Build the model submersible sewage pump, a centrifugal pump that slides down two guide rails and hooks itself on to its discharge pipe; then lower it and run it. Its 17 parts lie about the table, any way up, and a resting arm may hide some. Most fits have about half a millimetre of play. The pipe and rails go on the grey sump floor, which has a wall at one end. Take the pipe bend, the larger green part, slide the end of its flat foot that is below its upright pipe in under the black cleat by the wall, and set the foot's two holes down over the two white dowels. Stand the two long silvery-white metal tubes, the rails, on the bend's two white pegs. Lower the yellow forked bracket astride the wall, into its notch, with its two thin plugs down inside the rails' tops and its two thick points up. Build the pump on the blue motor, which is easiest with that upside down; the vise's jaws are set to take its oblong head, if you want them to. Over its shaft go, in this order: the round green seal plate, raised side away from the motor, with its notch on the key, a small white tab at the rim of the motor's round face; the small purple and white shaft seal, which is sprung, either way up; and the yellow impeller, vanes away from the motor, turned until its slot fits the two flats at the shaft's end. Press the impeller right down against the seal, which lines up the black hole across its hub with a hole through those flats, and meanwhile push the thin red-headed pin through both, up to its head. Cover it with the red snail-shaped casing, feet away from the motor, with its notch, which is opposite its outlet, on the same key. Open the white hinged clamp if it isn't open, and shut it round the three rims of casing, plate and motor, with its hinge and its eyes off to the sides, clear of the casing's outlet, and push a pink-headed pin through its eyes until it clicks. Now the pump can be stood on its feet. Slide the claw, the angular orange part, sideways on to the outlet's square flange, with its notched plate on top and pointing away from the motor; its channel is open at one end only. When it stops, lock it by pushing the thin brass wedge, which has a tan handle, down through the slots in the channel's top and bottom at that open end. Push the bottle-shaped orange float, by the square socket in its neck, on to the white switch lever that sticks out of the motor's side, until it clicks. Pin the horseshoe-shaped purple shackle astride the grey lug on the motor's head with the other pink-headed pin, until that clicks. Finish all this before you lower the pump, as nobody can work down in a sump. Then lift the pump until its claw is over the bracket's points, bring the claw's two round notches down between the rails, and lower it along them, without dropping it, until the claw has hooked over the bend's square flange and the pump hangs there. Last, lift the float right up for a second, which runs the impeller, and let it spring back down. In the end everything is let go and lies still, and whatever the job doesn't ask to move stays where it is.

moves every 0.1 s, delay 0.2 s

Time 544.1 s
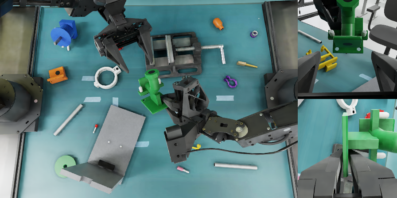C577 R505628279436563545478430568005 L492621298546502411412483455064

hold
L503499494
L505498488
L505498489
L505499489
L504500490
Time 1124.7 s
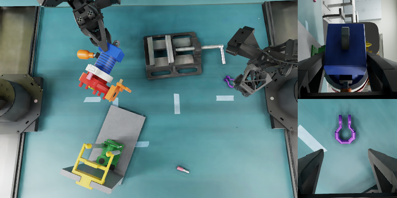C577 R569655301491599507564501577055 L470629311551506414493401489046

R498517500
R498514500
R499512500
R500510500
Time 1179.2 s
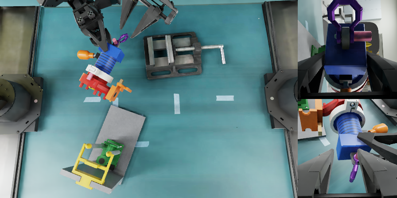C577 R484612317443552437419478555030 L470629311551506414493401489046

R510501472519487505508
R510502472519487505505
R510501472519487506507
R510502472519486506505
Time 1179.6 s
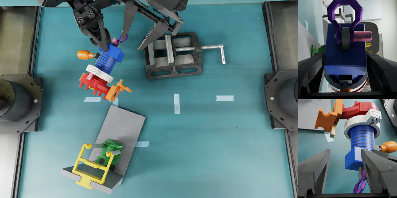C577 R487611307449562441414461534039 L470629311551506414493401489046

R510503473519486506508
R510504473519487505506
R510503473519487505508 L501487498501502498490
R510503474520487505505 L501475495501504496490
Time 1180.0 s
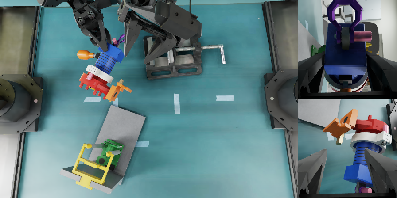C577 R490611299452570447414449510048 L470629311551506414493401489046

R510504474520486506507 L501472490503508490490
R510505474520486505505 L502476485504512486490
R510504475519487505507 L503481483505514483490
R510505474519487505505 L503483482506515482490
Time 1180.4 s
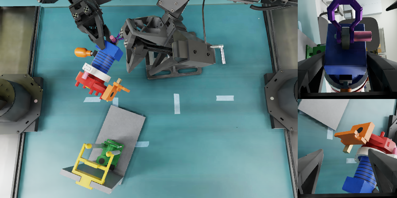C577 R493610290454578457419444484057 L469622309546505412485402487046

R510504474520486506507 L503484482506514482490
R509505475520486506505 L502484482506514483490
R509505475520486506508 L503485482506514483490
R509505476520486505506 L502485481506515482490
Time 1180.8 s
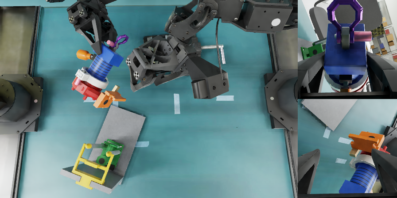C577 R496610281454583468428444459065 L470617303532503405462409484046

R509505476520486505505 L503485481507515482490
R509505476520486506500 L503485481507515482490
R509506476520486506500 L503485481506514482490
R508505476521486506500 L502485481506514482490
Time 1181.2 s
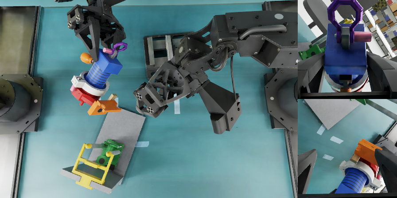C577 R499610272452585479440451437073 L471613297516505401441420486046

R508505476521486506500 L502485481507514483490
R508505476520486506500 L503485481507515482490
R508505477520486506500 L503485481507515482490
R508505477521486506500 L503485480506515482490
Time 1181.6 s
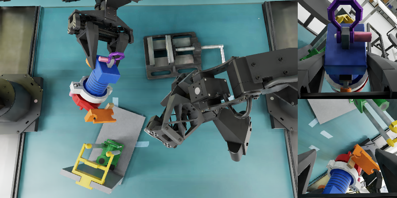C577 R502610264448585491456464418074 L471609291501511401424436492046

R507506476521486506500 L503485481506514482490
R507505476521486506500 L503485481507514482490
R506506476521486506500 L504485481507514482490
R505506476521486506500 L503485481507514481490
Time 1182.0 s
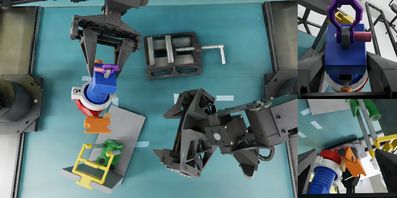C577 R505610256443582499470478407074 L472605285489518402412452501046

R499512481516489505500 L503485480507514481490
R493519487511492503500 L503485480507514482490
R493520495507496500500 L504486480507514482490
R495515499505498499500 L504487480506514482490
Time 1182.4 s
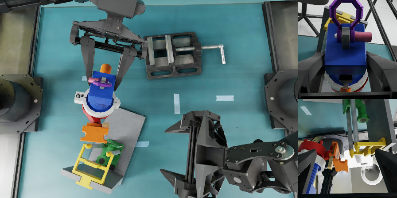C577 R506610247436577506485496401074 L473601278477531408405474515046

R498511500504498499500 L504489480506513482490
R498510500504498499500 L503490483506511485490
R498510500504499499500 L504492486505508488490
R498510500504499499500 L503498490503505492490
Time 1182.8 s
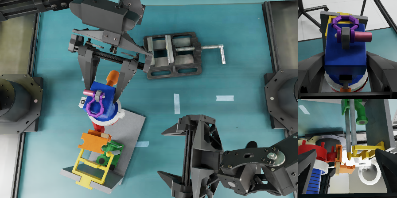C577 R505612246436576507486498401074 L474598272469543415405491530046

R499507499503498500500 L503502494501502495490
R500505499 L503505496
R500502499 L502506496
L502508496
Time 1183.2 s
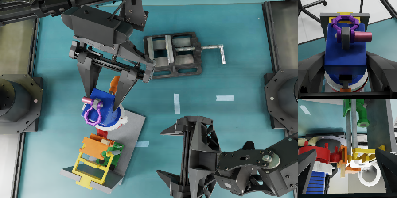C577 R505613246436576509487501401074 L474598269468548418407498536046

L501508495
L501505496
L501503497
L501501498
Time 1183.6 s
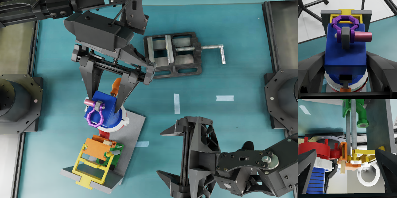C577 R505614246436576509488502401074 L475600268468548418407499536046

L501501498
L501501498
L501500498
hold
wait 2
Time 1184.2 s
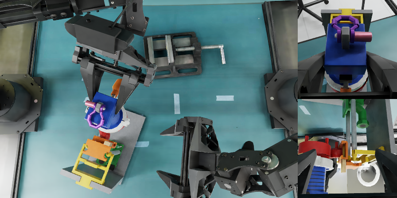C577 R505614246436576509488502401074 L475600268468548418407499536046

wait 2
L501501501501501501490
L501502502503502501490
L501502502502502501490
L502503501
L503503502
L503503501
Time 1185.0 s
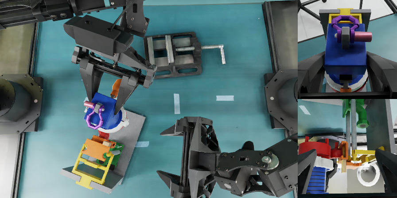C577 R505614246436576509488502401074 L475600267467550420407499537046

L503504501
L502504501
L502503502
L501502501
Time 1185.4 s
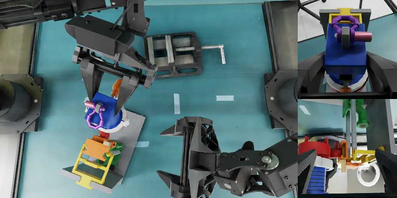C577 R505614246436576509488502401074 L475600268467550420407499537046

hold
hold
hold
hold
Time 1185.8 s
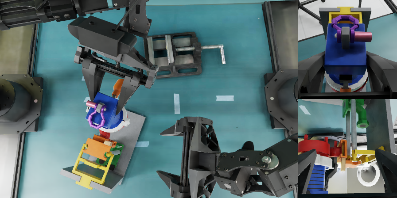C577 R505614246436576509488502401074 L475601268466550420407498538046

L500499500501499499490
L500499500502498499490
hold
L499498499
L498497499
L498497499
L498496499
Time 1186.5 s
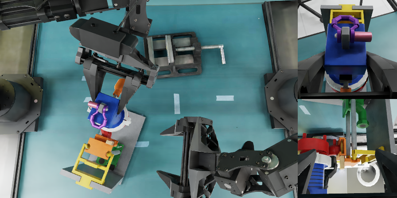C577 R505614246436576509488502401074 L476602268468551420407497536046

L498497499
L499498499
hold
hold
hold
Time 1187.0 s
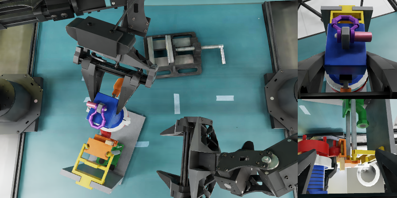C577 R505614246436576509488502401074 L475601268468551420407498536046

L499502500
L499504500
L499505500
L500504500
L500503500
hold
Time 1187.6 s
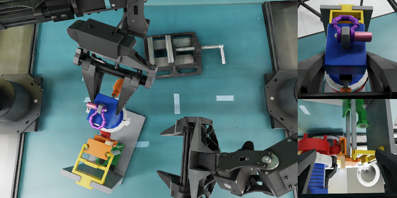C577 R505614246436576509488502401074 L475602268468551420406497535046

hold
hold
hold
hold
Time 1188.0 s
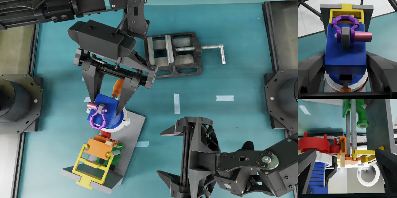C577 R505614246436576509488502401074 L475602268468551420406497535046

hold
hold
L500505500
L500509500
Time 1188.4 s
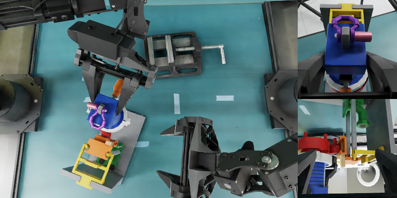C577 R505614246436576509488502401074 L475602268468551420407498536046

L500513500
L500514501
L501515501
L501515501
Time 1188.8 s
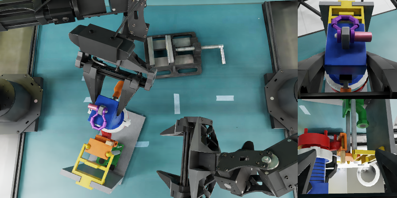C577 R505614246436576509488502401074 L475605267468551420407498536046

L501516501
L501518501
L501518501
L502519501
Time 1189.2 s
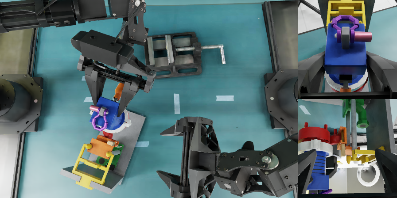C577 R505614246436576509488502401074 L475609267469552420407499536046

L502520501
L501521501
L501520502
L501520502
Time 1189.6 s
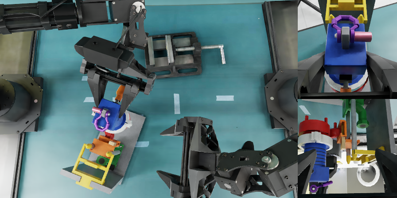C577 R505614246436576509488502401074 L475612267469552420407500536046

L501520501
L501521501
L501521501
L501521501
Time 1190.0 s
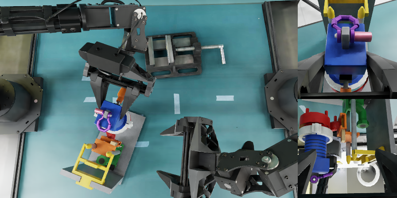C577 R505614246436576509488502401074 L475618267469552420407500536046

L500516501
L500514501
L500514501
L500515501
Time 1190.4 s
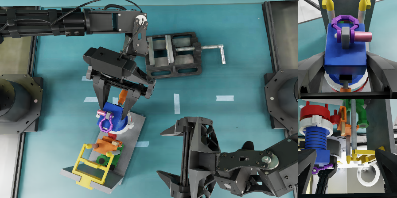C577 R505614246436576509488502401074 L475622267469552420407500536046

L500516501
L500516501
L500516501
L500512501
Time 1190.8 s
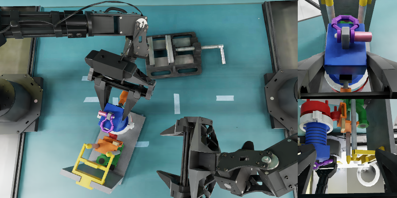C577 R505614246436576509488502401074 L475624267469552420407500536046

L500509502
L500508501
L499507501
L499507501
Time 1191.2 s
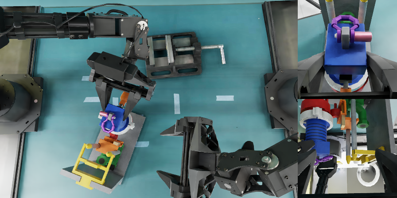C577 R505614246436576509488502401074 L475626267469552420407500536046

L500505501
L500503501
L500502501
hold
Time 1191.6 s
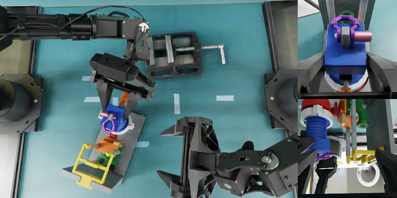C577 R505614246436576509488502401074 L475628267468551420407498536046

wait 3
L500503500
L500506500
L500505500
L500507500
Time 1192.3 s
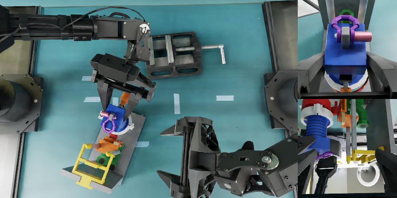C577 R505614246436576509488502401074 L475628268468551420407498536046

L500508500
L500507501
L500507501
L500508501
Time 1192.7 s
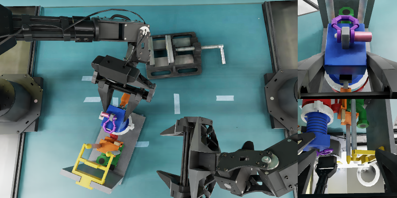C577 R505614246436576509488502401074 L475630267468551420407498536046

L500507501
L500504501
L500502501
hold
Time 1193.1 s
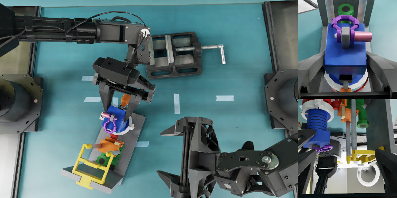C577 R505614246436576509488502401074 L475632267468551420407498536046

hold
hold
hold
hold
hold
hold
hold
hold
hold
hold
hold
L500501500
L500502500
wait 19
L500500500500500500524
L500500500500500500524
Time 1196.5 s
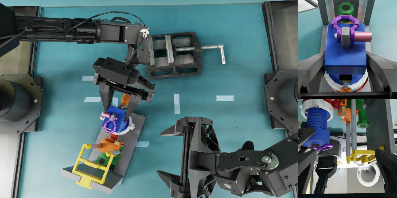C577 R505614246436576509488502401074 L475633268468551420407498536046

L500499500500500500517
hold
hold
hold
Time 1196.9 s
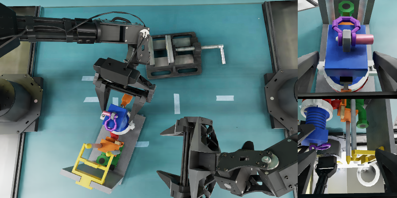C577 R505614246436576509488502401074 L475634268468551420407498536068

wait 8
R502498504495502500500 L502497504
R504494507491503501500 L503494509
R502496511485506503500 L507489517
R498500515481509505500 L510486526
R496505516479511505494 L505483529501497500500
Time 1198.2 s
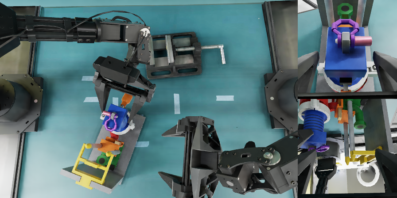C577 R506614246436576505487495401074 L475632269467551420407498537068

R496507515478511505494 L499480529500495501500
R496505513479510504494 L486483527500491502500
R496505513481510504500 L475483526500488501500
R497503510484509504500 L472487522500488501500
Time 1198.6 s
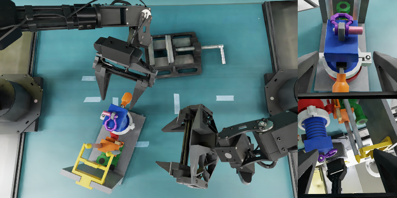C577 R505616250432573494478472407068 L475627277469550419406497534068

R497504511483510504500 L470490520500488502500
R496506512480511504500 L468492518499488502500
R495507515479513505493 L477495513500491501500
R494506515478514505493 L489498508500495500500
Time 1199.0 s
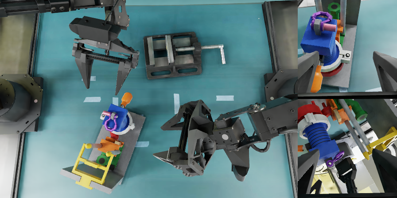C577 R504619252428568487471453416066 L466622284479548415402494521068

R495506514478514505493 L496500502
R495507515478514505500 L499501501
R495507515479515506495
R495509516478516506500
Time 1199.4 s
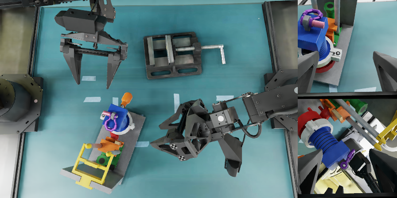C577 R502622256423560481464433435058 L462621286484548414401493515068

R494511516479516506495
R494512517480515505500
R494513518482514506495
R495513518483515506500
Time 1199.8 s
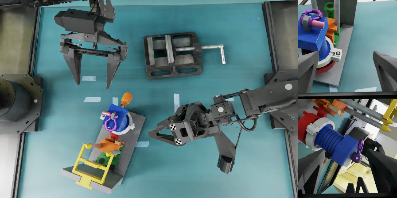C577 R501625259415550482460417461052 L462621286484548414401494515068

R495514518481516506494
R495514519481517507500
R495514520482518508495
R495515521483518508500
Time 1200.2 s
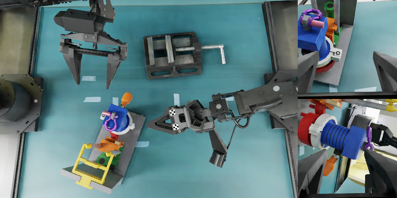C577 R499629263409540486462409484045 L462621286484548414401494515068

R495515519483518508500
R496515518484518509500
R496514517486518511500
R496514517487519512500
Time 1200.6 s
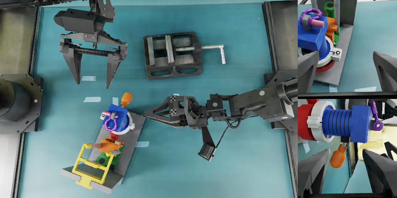C577 R497633269404529499471405510042 L462621286484548414401494515068

R496515518489519513500
R495514518490519514500
R493510517492518515500
R493506515493516515500
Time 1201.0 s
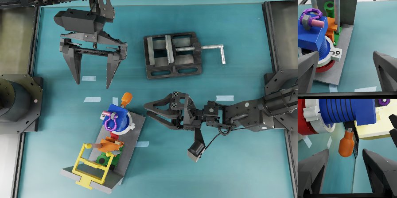C577 R495639274403516516488405527042 L462621286484548414401494515068

R495503511495512513500
R494501508497507508500
R493500507498504505500
R492499507498503503500
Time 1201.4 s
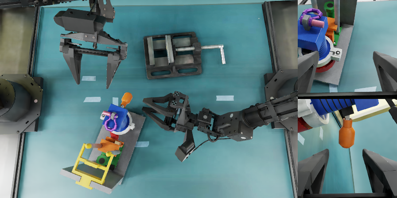C577 R493642278405505530506406534042 L462621286484548414401494515068

R492499508498502503500
R492499509498502503500
R493499511498503503500
R495498509499503503500
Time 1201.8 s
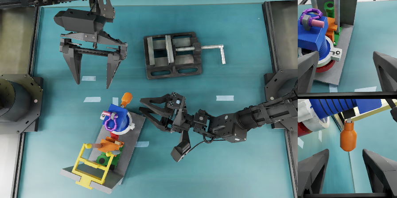C577 R491643278405502532509406534042 L462621286484548414401494515068

R497497507499502502500
R499496506
R499496506
R499496506
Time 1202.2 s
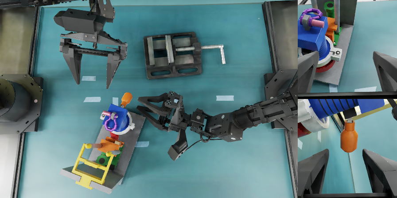C577 R489643279406501533510406534042 L462621286484548414401494515068

R499496507498502502500
R499496505
R499497503
R500497501
R500497500
hold
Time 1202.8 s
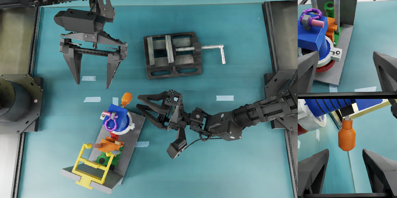C577 R489643280406501534512407535042 L462621286484548414401494515068

hold
R495499502
R489499505
R485500507
R486503507
R488505504
